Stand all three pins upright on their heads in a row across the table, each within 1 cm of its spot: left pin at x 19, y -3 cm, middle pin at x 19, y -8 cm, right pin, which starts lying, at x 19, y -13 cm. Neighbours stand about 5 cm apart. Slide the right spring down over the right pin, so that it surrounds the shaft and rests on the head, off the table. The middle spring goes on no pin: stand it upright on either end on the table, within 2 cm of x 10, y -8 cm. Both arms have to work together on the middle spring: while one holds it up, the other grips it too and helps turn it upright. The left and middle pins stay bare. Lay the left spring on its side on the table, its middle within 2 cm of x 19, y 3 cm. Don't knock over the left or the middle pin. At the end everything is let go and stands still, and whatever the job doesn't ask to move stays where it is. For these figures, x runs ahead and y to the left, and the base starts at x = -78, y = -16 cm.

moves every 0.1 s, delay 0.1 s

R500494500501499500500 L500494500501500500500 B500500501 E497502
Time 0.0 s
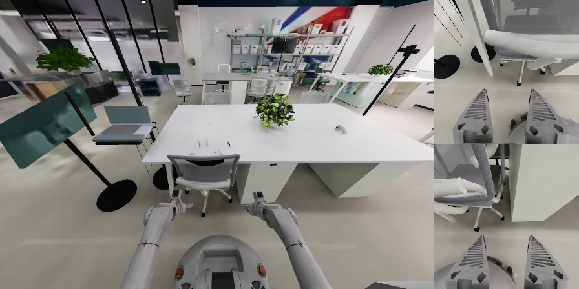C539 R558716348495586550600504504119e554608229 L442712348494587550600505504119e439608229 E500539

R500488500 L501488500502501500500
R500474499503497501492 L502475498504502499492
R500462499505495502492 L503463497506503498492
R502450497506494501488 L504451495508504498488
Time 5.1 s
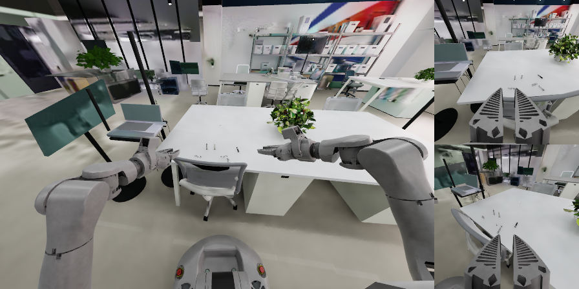C539 R558609375457559568585501553034e603596252 L444608370520548585597500477034e417602228 E500539

B515484516
B515484516
B515485516
B515485516
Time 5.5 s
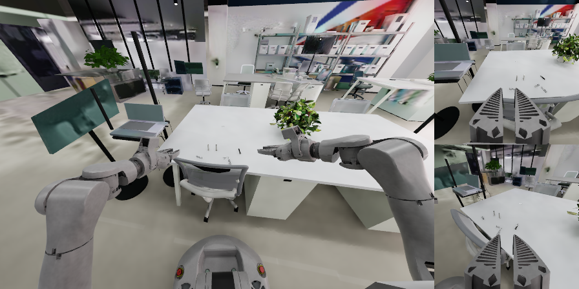C538 R558608374457559568585501553034e604595251 L445607369520548585597500477034e418601227 E500539

B515485516
B515485516
B516485516
B516485516
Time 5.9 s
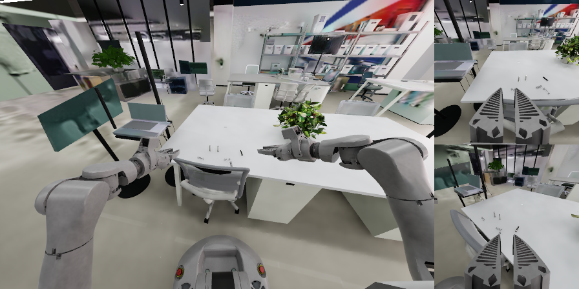C539 R561609375457559568585501553034e606596252 L447608371520548585597500477034e419602229 E500539

B516485516
B515485516
B515484516
B515484516
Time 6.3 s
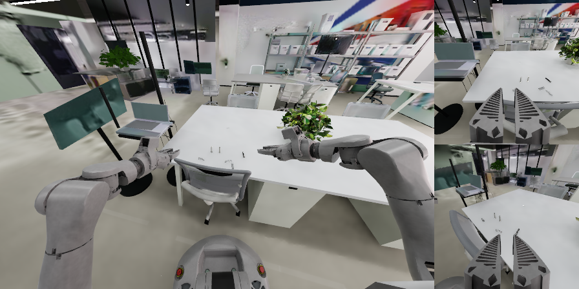C539 R563611376457559568585501553034e609598253 L450610371520548585597500477034e423604229 E500539

B515484516
B515485516
B515485516
B515485516
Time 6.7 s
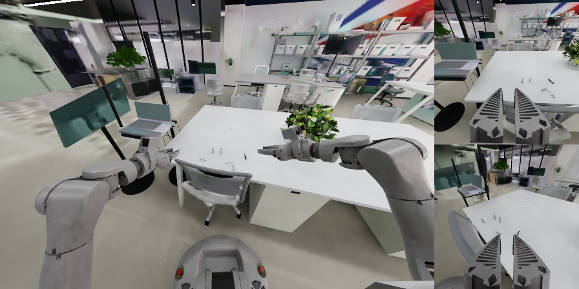C539 R558609374457559568585501553034e603596251 L444608370520548585597500477034e416602228 E500539

B515485516
B515485516
B515485515
B515485516
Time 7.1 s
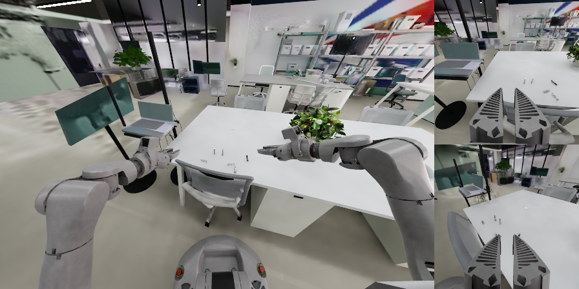C539 R560609373457559568585501553034e605596250 L446608369520548585597500477034e419602227 E500539

B515484516
B515484516
B515484516
B516484516
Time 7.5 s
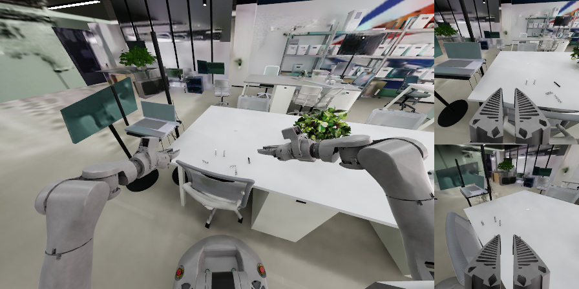C539 R556610371457559568585501553034e602597248 L443609367520548586597500477034e416603224 E500539

B516485516
B515485516
B515485516
B515485516
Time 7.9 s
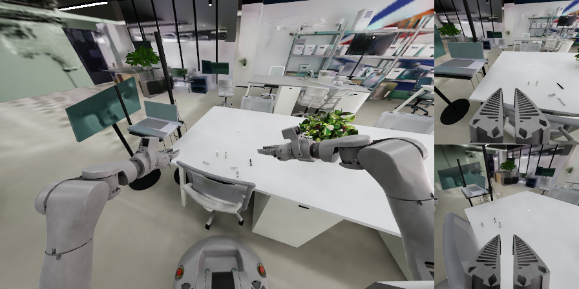C538 R561607373457559569585501552034e605593250 L447605370521548585597500476034e419599228 E500539

B515485516
B515484516
B515484516
B515484516
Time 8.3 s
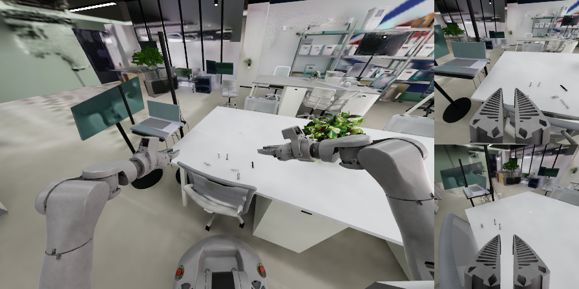C538 R560611370457559569585501552034e604597247 L446609366521548585597500477034e418603224 E500539

B515484516
B515485516
B515485516
B515485516
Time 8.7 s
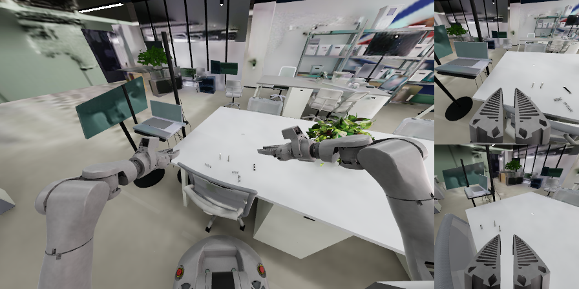C539 R561610374457559568585501553034e606596251 L447608370520548585597500477034e419602228 E500539

B515485516
B515484516
B515484516
B515484516
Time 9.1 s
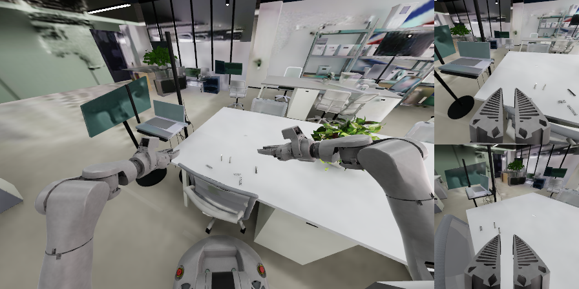C539 R560606375457559569585501552034e605593252 L447604371520548585597500477034e419598230 E500539

B515485516
B515485516
B515485516
B515485516
